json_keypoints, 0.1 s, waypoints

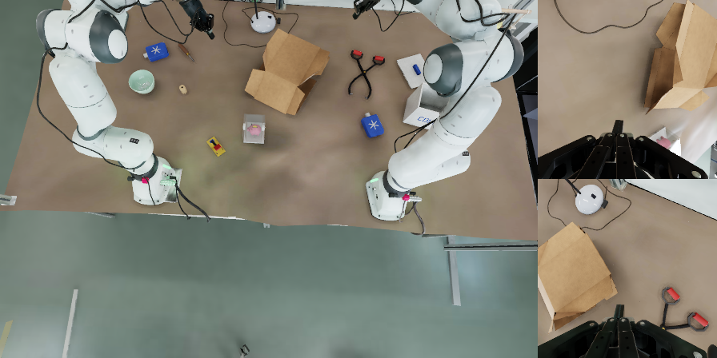R 649 -317 290, 7 28 -96, 54 -82 -20, 0. L 574 290 217, -24 -43 -87, -22 -85 48, 0. Camera -317 -10 1201, 26 1 -97, 6 -100 1
{"right": {"points": [640.6, -350.3, 405.3, 644.0, -308.5, 292.4, 654.9, -324.9, 288.5]}, "left": {"points": [602.5, 342.3, 321.0, 571.8, 281.9, 221.4, 576.2, 299.0, 211.7]}}

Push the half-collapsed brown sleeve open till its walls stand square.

{"right": {"points": [669.3, -307.6, 372.7, 674.6, -258.0, 263.1, 687.6, -272.6, 259.0]}, "left": {"points": [602.8, 300.9, 277.7, 572.4, 236.8, 180.3, 577.1, 253.3, 170.1]}}
